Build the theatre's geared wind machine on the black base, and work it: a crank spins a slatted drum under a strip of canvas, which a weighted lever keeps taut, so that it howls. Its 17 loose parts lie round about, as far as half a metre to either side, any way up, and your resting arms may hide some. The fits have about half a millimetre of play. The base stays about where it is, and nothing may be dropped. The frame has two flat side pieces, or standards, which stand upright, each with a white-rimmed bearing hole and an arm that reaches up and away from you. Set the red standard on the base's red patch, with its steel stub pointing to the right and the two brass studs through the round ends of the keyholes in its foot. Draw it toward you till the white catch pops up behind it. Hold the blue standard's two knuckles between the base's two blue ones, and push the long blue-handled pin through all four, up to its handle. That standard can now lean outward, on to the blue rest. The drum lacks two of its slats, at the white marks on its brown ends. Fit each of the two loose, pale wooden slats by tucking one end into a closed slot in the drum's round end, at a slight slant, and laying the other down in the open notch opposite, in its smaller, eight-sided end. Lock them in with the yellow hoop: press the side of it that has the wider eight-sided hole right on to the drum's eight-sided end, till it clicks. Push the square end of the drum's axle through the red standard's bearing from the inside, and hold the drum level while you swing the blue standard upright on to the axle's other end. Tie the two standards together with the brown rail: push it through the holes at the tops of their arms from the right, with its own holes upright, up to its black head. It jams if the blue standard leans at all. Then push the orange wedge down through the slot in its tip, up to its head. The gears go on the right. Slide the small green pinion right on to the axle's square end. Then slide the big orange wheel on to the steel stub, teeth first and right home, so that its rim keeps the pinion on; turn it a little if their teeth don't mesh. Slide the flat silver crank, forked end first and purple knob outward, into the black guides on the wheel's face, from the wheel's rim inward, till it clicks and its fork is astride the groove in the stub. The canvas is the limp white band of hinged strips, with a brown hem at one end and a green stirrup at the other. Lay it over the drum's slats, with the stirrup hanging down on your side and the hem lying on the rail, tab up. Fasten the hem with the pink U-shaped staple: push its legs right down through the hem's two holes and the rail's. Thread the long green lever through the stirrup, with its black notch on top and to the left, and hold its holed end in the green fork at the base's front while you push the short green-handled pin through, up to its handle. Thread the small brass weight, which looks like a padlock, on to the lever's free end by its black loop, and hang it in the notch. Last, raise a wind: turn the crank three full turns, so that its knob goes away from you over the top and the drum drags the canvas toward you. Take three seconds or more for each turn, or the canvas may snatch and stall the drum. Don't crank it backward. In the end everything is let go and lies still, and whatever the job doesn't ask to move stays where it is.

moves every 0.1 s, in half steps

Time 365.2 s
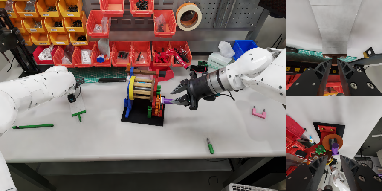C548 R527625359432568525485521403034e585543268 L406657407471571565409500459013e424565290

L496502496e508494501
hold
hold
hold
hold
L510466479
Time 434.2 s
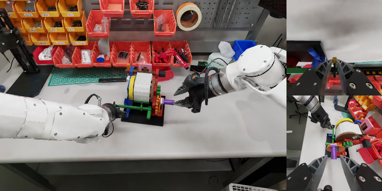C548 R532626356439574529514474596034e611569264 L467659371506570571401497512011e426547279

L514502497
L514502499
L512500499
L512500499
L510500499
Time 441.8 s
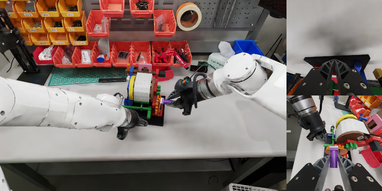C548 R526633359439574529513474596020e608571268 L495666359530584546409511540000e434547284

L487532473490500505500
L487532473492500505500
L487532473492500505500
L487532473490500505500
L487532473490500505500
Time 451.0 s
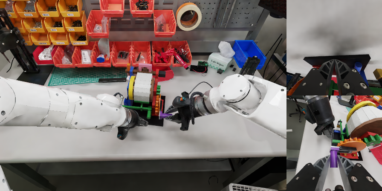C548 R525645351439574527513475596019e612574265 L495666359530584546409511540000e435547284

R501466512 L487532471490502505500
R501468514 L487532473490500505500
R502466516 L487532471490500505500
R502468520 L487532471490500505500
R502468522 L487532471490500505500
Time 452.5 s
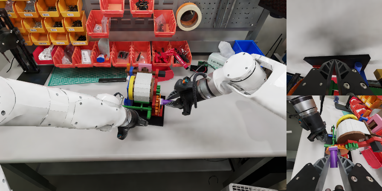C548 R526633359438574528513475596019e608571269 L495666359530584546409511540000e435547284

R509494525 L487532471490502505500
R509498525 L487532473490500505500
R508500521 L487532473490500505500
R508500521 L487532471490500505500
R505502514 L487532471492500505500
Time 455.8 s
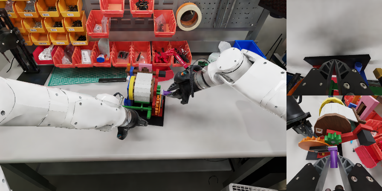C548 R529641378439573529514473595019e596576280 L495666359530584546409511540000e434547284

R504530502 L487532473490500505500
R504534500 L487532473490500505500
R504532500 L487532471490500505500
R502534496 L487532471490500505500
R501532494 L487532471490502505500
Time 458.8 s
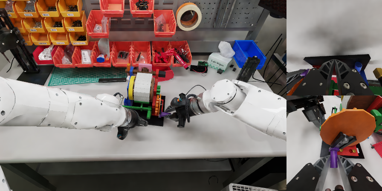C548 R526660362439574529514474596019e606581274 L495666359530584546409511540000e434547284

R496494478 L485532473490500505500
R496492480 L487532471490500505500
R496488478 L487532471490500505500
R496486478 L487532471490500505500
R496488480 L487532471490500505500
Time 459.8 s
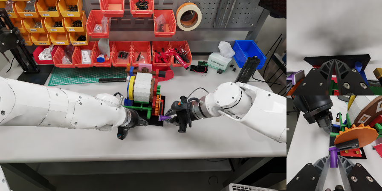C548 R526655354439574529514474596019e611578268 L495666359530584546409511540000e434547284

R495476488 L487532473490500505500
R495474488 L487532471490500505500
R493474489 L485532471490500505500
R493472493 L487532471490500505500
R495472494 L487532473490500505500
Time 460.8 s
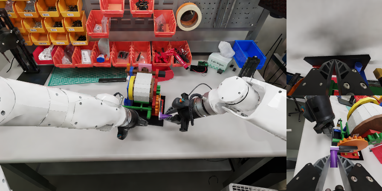C548 R525647351439574528513475596019e612575266 L495666359530584546409511540000e434547284

R499470506 L485532471492502505500
R499466508 L487532471490500505500
R501466512 L487532471490500505500
R501464514 L485532471490500505500
R502468516 L485532471490500505500
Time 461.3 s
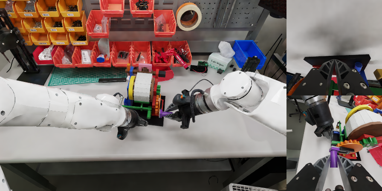C548 R525642351439574528513475596019e612573265 L495666359530583546409511540000e434547284

R502470518 L487532471490500505500
R502470520 L487532471490500505500
R504466524 L485532471490500505500
R505466526504504502490 L485532471490500505500
R505468530506504501490 L487532471490500505500
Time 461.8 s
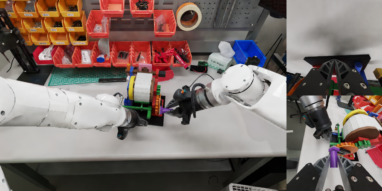C548 R525639353439574527513476596019e611572266 L495666359530583546409511540000e434547284

R505472532506502501490 L487532471490500505500
R507474531 L485532471490500505500
R507476529 L485532471490502505500
R508476535506504499490 L487532471490502505500
R508474541506506499490 L487532473490500505500
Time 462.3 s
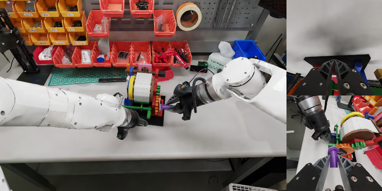C548 R525635356438574526512476596019e609571268 L495666359531583546409511540000e434547284

R511476545508506499490 L485532471490500505500
R509488531 L485532471490500505500
R509494527 L487532471490500505500
R509498525 L487532471490500505500
R509498525 L487532471490500505500
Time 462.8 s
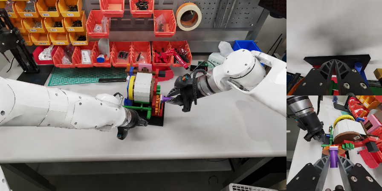C548 R526632362439574529513474596019e607570270 L495666359531584546409511540000e434547284

R509500525 L485532471490500505500
R506502523 L485532471490500505500
R506504523 L487532471490500505500
R506506520 L487532471490500505500
R506506518 L487532471490502505500
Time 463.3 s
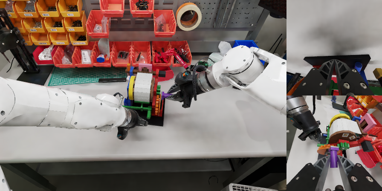C548 R527632366439573529514473595019e604571273 L495666359530584546409511540000e434547284

R506506518 L487532471490502505500
R505506514 L485532473490500505500
R505504508 L485532471490500505500
R504504504 L487532471490500505500
R504504502 L487532471490500505500
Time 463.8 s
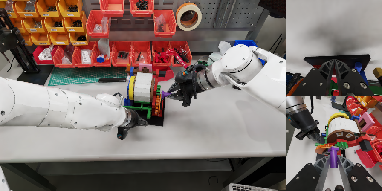C548 R527632368439573529514473595019e603571274 L495666359530584546409511540000e434547284

R504504502 L487532473490500505500
R504504502 L487532473490500505500
R504504502 L487532471490500505500
R504504502 L487532471490502505500
R505506510 L487532471492502505500
R506510518 L485532473490500505500
R506514521 L487532471490500505500
R506512516 L487532471490500505500
R505514514 L487532473490500505500
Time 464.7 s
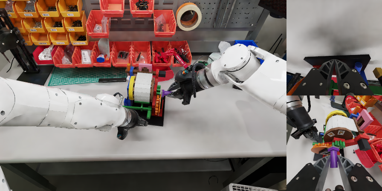C548 R528634371439573530514473595019e601572276 L495666359531584546409511540000e434547284

R506516516498500498490 L487532471490500505500
R506520518 L485532471490500505500
R506520516 L485532471490500505500
R505522514 L487532471490502505500
R505524512 L487532471490502505500
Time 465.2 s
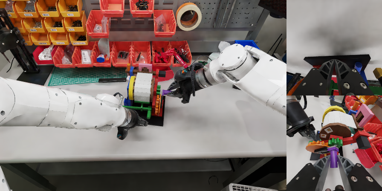C548 R528636375439574529514473595019e598574278 L495666359531584546409511540000e434547284

R505526512 L485532473490500505500
R505526510 L485532473490500505500
R505528508 L487532471490500505500
R505528506 L487532471490500505500
R504528504 L485532473490500505500
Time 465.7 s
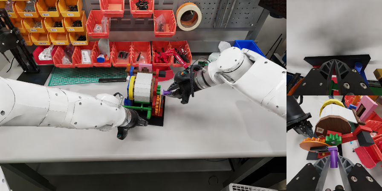C548 R529640377439573530514473595019e597576280 L495666359531584546409511540000e434547284

R504530504 L487532473490500505500
R504532502 L487532471490500505500
R504534500 L485532471492500505500
R504534498 L487532471492502505500
R502532496 L487532471490502505500
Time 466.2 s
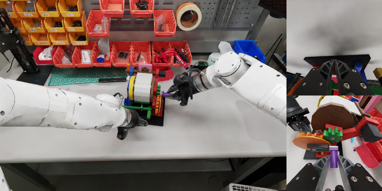C548 R529645379439573530514473595019e596578281 L495666359531583546409511540000e434547284

R501532492 L485532473490500505500
R501534490 L485532473490500505500
R501534488 L487532471490500505500
R501532488 L487532471490500505500
R500534484494498501490 L487532471490500505500
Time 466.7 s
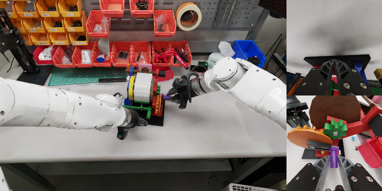C548 R529649378439573530514473595019e596580281 L495666359531583546409511540000e434547284

R500532482 L485532473490500505500
R500530480 L485532473490500505500
R500532478 L487532471490500505500
R499534474 L487532471490500505500
R499534470 L485532473490500505500
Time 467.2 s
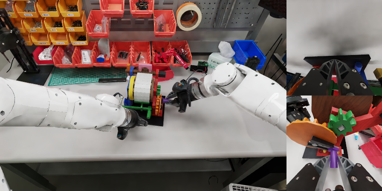C548 R529653376439573530515473595019e598581280 L495666359531583546409511540000e434547284

R497530472 L487532473490500505500
R497524474 L487532471490500505500
R495524470 L485532471491502507500
R494526464496496498490 L487532473491502507500
R495524466 L487532473490500505500
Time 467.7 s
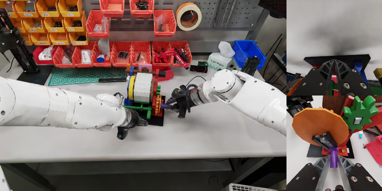C548 R528658372439574530514473595019e600582279 L495666359530584546409511540000e434547284

R495514474 L485532471490500505500
R495510474 L485532471490500505500
R493512471 L487532473492500505500
R495508472 L487532473492500505500
R496506476 L485532471490500505500
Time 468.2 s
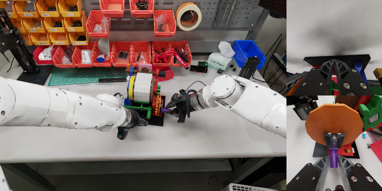C548 R527660367439574529514474595019e603582276 L495666359530584546409511540000e434547284

R495504474 L485532471490500505500
R495500474 L487532471490500505500
R495500472 L487532471490500505500
R493500475 L485532471490500505500
R496496478 L485532471490502505500
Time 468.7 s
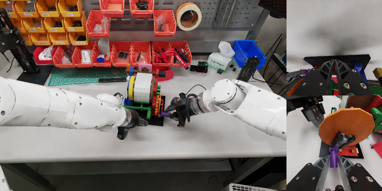C548 R527660363439574529514474595019e606581274 L495666359530584546409511540000e434547284

R496494476 L487532471490502505500
R495492474 L487532471490500505500
R496492478 L485532471490500505500
R494490479 L485532471490500505500
R496488480 L487532471490500505500
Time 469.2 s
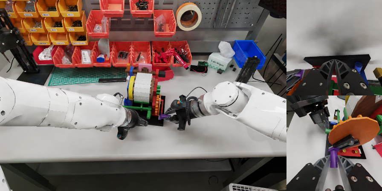C548 R526658358439574529514474596019e608580271 L495666359530584546409511540000e434547284

R496486478 L487532471490500505500
R494486480 L485532471490500505500
R494484482 L485532473490500505500
R494480484 L487532471490500505500
R494478484 L487532471490500505500
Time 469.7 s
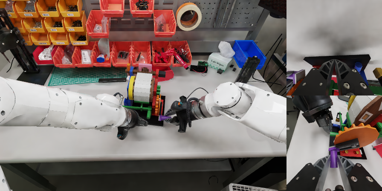C548 R526656355439574529513474596019e610578269 L495666359530584546409511540000e434547284

R495478486 L485532471490500505500
R495476488 L487532473490502505500
R495474488 L487532473490502505500
R495472490 L485532471490500505500
R495472490502500504490 L485532471490500505500
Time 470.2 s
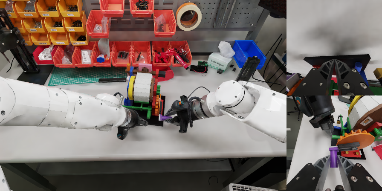C548 R525652352439574528513474596019e612577267 L495666359530584546409511540000e434547284

R495472494 L487532473490500505500
R496472496 L487532473492500505500
R496470498 L485532471492500505500
R496468498 L485532471490500505500
R498468502 L487532471490500505500
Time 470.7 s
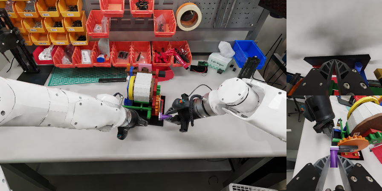C548 R525648351439574528514475596019e613576265 L495666359530583546409511540000e434547284

R498468504 L487532471490500505500
R499468506 L485532471490500505500
R499466508 L485532471490500505500
R501466512 L487532471490500505500
R501468514 L487532471490500505500
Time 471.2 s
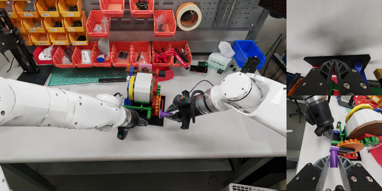C548 R525643351438574527513475596019e612574265 L495666359530583546409511540000e434547284

R502466516 L485532471490502505500
R502470518 L485532471490502505500
R502470520 L487532471490500505500
R502468524 L487532471490500505500
R505464528506504499490 L485532471490500505500
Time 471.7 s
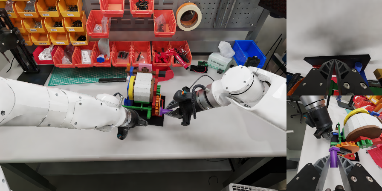C548 R525639352438574526513476596019e611573266 L495666359530584546409511540000e434547284

R505466530506504499490 L485532471490500505500
R505470530506504499490 L487532471490500505500
R507476531 L487532471490500505500
R507478531 L485532471490500505500
R508476535506504501490 L485532473490500505500
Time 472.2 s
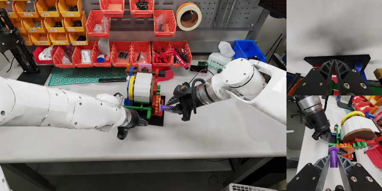C548 R525636355439575526512476596019e609571268 L495666359530584546409511540000e434547284

R510474541506504501490 L487532471490500505500
R510482539506504499490 L487532471490500505500
R509490531 L485532471490502505500
R509492529 L485532471490502505500
R509498525 L487532473490500505500
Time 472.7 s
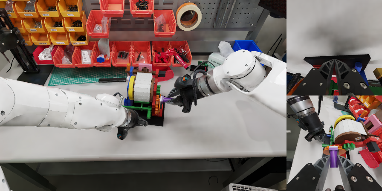C548 R526632361439574529513474596019e607570270 L495666359531584546409511540000e434547284

R509500525 L487532473490500505500
R509502527 L485532471490500505500
R508502523 L485532471490500505500
R509506525 L487532471490500505500
R506508523 L487532471490500505500
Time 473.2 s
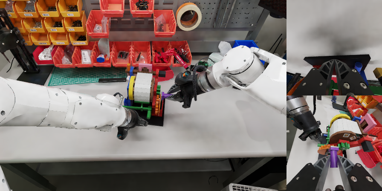C548 R527632366439573529514473595019e604571273 L495666359530584546409511540000e434547284

R508510523 L485532471490500505500
R508510521 L485532471490500505500
R506512518 L487532473490500505500
R506512518 L487532473490500505500
R506514516 L485532471490502505500
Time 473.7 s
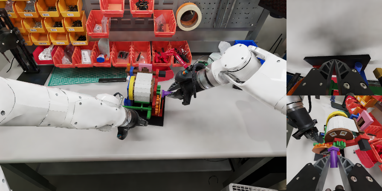C548 R528633371439573530514473595019e602572275 L495666359530584546409511540000e434547284

R505514514 L485532471490502505500
R505514514 L487532473490500505500
R505512510 L487532473490500505500
R504510504 L485532471490500505500
R504508502 L485532471490500505500
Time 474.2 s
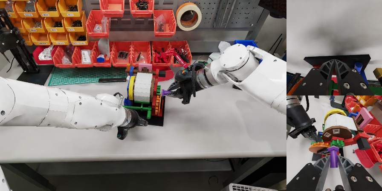C548 R528634372439573530514473595019e600572276 L495666359531584546409511540000e434547284

R504508502 L487532471490500505500
R504508502 L487532473490500505500
R504506502 L485532471490500505500
R504506502 L485532471492500505500
R504506502 L487532473492500505500
R504506502 L487532471490502505500
R504506500 L485532471490502505500
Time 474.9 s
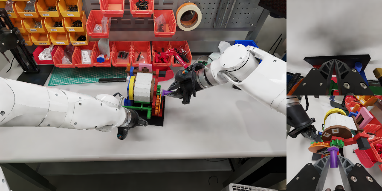C548 R528635373439573530514473595019e600573277 L495666359531583546409511540000e434547284

R502504500 L485532473490500505500
R502504500 L487532473490500505500
R502504500 L487532471490500505500
R502504500 L485532471490500505500
R500502500498500500517 L490522479494500505500
R498498500500500500517 L495512486496500502500
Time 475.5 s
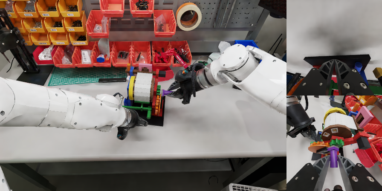C548 R529635373439574530514473595027e600572276 L495666359530583546409511540000e434547284

R506490495500500502513 L495498490498500502500
R511476491 L495486492500500500500
R523460490 L491462487
R529452487 L486444479
R525456491 L493464487
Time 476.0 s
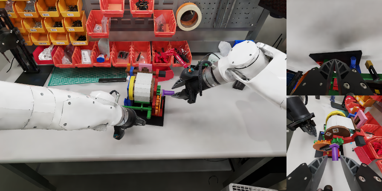C548 R533630370439574529514474595034e603571274 L493659356530584546409511540000e431543279

R520466494 L498490496e505490491
R511474493 Le510494499
R510478495
R510478495
R510480495
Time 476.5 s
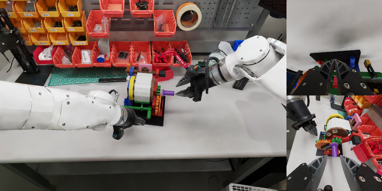C548 R536626369439573529514474595034e605570272 L493659355530584546409511540000e432542277

R510480497
R508482497
R504484500
R502488500
R502490500
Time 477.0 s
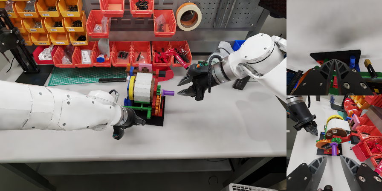C548 R537625368439573529514474595034e605569271 L493658355530584546409511540000e432542277

R500492500
R500492500
R500492500
R500492500
R498494500
R498496500
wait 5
L495480490500500500514
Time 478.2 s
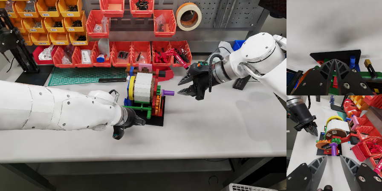C548 R537624368438573530514473595034e605569271 L493658355530584546409511540002e431541276

L488460481500500500512
L484450479500500500528
L484452479500500500520
L486452479500500500529
L486452477500500500520
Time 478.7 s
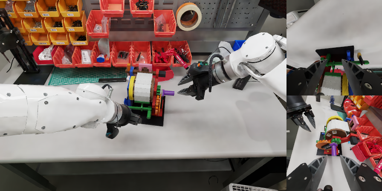C548 R537624368438573530514473595034e605569271 L489646349530584545409511540044e427536267

L491470489500500498510
L496490496
Le508494497
Le510494499
hold
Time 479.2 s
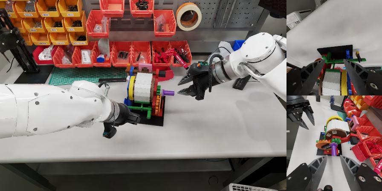C548 R537624368438573530514473595034e605569271 L488643348531584545409511540049e426534263

hold
hold
hold
hold
hold
